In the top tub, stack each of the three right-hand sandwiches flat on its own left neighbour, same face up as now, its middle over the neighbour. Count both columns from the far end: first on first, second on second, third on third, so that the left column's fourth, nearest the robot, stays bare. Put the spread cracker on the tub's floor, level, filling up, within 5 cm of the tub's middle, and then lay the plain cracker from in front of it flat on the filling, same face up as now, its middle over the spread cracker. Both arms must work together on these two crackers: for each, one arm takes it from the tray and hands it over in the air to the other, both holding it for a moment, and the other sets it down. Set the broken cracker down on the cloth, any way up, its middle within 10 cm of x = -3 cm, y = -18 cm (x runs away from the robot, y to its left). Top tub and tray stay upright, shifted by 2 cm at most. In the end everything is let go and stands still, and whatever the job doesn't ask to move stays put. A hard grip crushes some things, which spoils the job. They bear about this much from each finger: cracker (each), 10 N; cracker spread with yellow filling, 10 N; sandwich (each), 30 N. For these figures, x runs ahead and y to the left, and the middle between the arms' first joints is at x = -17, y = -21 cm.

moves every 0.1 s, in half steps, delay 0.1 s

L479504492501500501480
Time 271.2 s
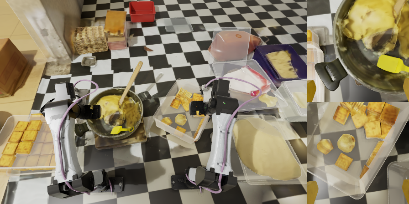C556 R565668354499588547600499504094 L426667347497588548600502504094

L458506484501500501480
L413514466504500504489
L382516453507504505500
L366516443511510506500
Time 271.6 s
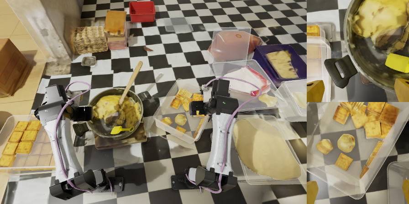C556 R565668354499588547600499504094 L412670342493588546599502511075

L367514448512518508500
L371518455514524509500
L369524462512526508500
L365522463515526508500
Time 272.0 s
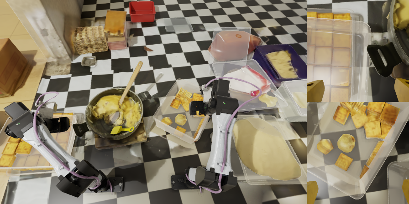C556 R565668354499588547600499504094 L390673332489587549599504514075

L362514463517526509500
L359506463518524514500
L360504462518522514500
L370506464516520512500
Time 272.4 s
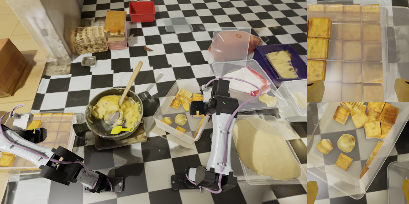C556 R565668354499588547600499504094 L360679322488584553599507510075

L379506464517518509500
L405506472515516505500
L426504478513514502500
L461502487511512498500
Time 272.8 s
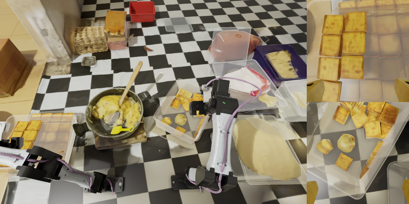C556 R565668354499588547600499504094 L338682315484581557599514507075

L482498495510510496500
L506496500509508492500
L512494505509506492500
L515496505509504492500
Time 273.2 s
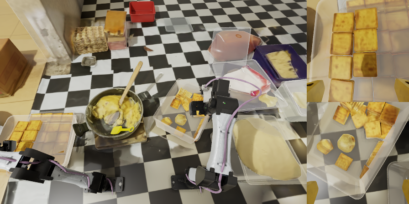C556 R565668354499588547600499504094 L334682314484580558599516504075

L515498505508502490500
L512498505506502492500
L512498505506502492500
L510498502507502493500
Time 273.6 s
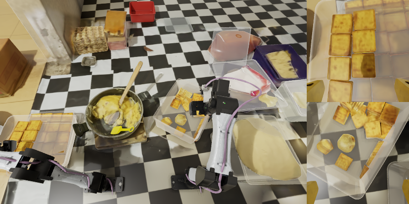C556 R565668354499588547600499504094 L335682314486579559599514504075

L507500502504502496500
hold
hold
hold
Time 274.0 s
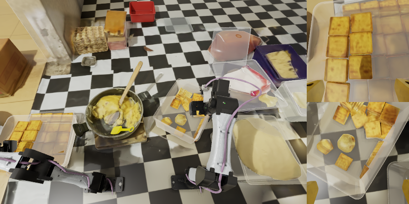C556 R565668354499588547600499504094 L336681314488578561599512504075

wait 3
L498510513
L497518524
L496538552
L495548578501498504500
L492550593501498510500
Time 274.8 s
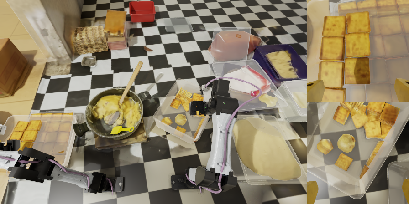C556 R565668354499588547600499504094 L337690320494579561600506502075

L487538596500494518500
L477524591502492526500
L471522591502490526500
L469524585502488526500
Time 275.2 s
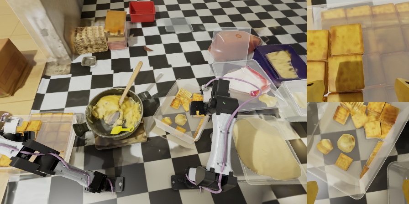C556 R565668354499588547600499504094 L338702337496579562600507499075

L468528580502488523500
L467532559500488518500
L464534541501488516500
L468538521499490511500
